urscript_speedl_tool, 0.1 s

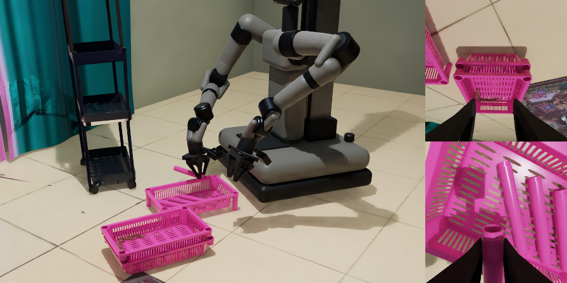R -45 763 1721, 16 98 -9, -62 3 -78, 19. L 67 667 1497, -39 89 -21, 47 0 -88, 37. Camera 881, 0 34 94, 100 0 0

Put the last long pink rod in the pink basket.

speedl(in_tool([0.160, -0.034, 0.052, 0.21, -0.02, -0.44]), a=5) # right
rq_move(255) # right
speedl(in_tool([0.000, 0.000, 0.000, 0.00, 0.00, 0.00]), a=5) # left
rq_move(148) # left
